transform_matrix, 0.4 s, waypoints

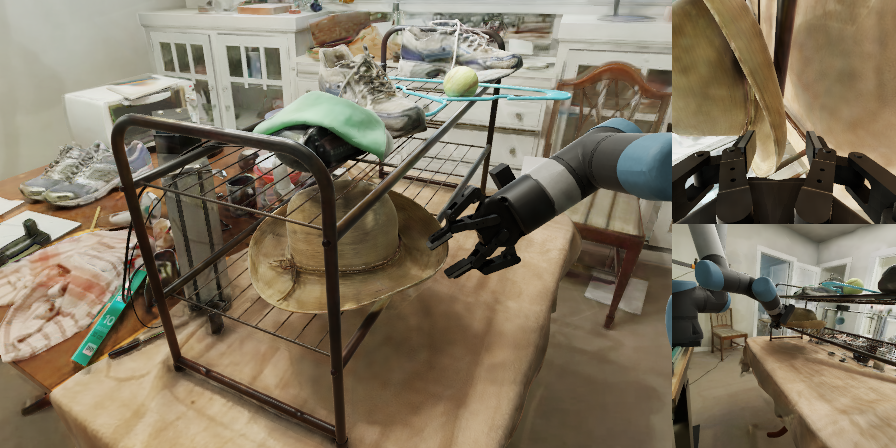R 442 -32 173, 61 62 -49, -54 -13 -83, 45. Camera 279 522 553, 47 -73 -50, -85 -52 -3
matrix: 0.577 -0.543 0.610 0.442 -0.775 -0.127 0.619 -0.032 -0.259 -0.830 -0.494 0.173; gripper: 0.045

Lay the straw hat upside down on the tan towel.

matrix: 0.579 -0.543 0.607 0.451 -0.772 -0.126 0.623 -0.020 -0.262 -0.830 -0.492 0.165
